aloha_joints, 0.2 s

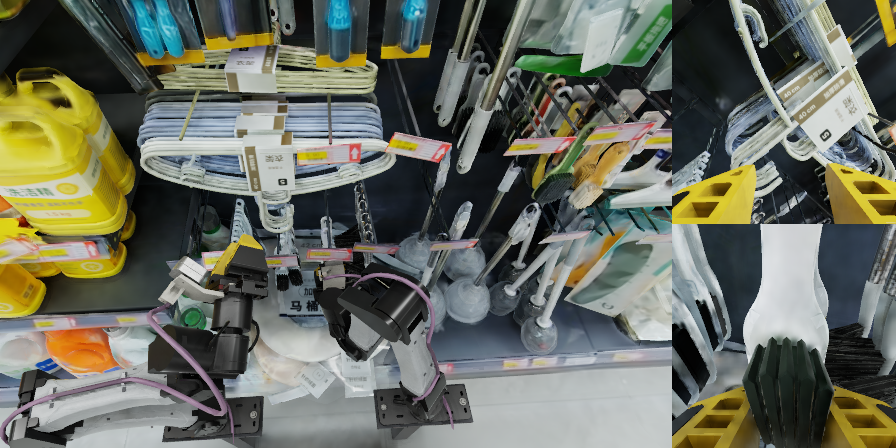R joints 46 113 20 78 39 6, 328 -40 346, 97 10 -21, 12 -99 6, 29. L joints -80 38 37 41 -73 -16, 181 107 705, 98 -6 19, -19 -57 80, 43. Camera -161 -26 1245, 57 -3 -82, -6 -100 0
[-1.400, 0.660, 0.646, 0.715, -1.268, -0.273, 0.46, 0.796, 1.969, 0.345, 1.355, 0.677, 0.112, 0.31]

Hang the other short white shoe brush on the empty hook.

[-1.400, 0.660, 0.646, 0.715, -1.268, -0.273, 0.46, 0.795, 1.966, 0.342, 1.350, 0.679, 0.115, 0.00]
